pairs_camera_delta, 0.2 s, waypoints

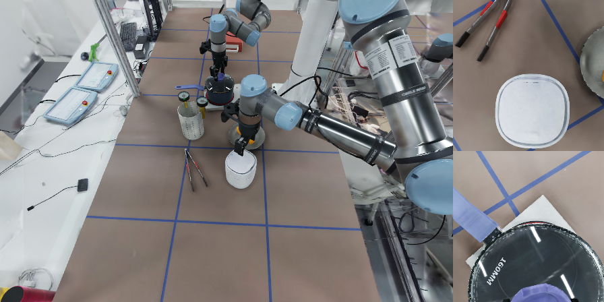R -41 -423 1328, 0 57 82, 54 -69 48, 62. L 80 -16 932, 0 57 82, 56 -68 47, 86. Camera 1017, 0 -57 -82

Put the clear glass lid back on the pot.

R: position x=+2 y=+1 z=+2 rotation rx=+0.0 ry=+0.1 rz=-0.1 grip=+24 | L: grip=+1
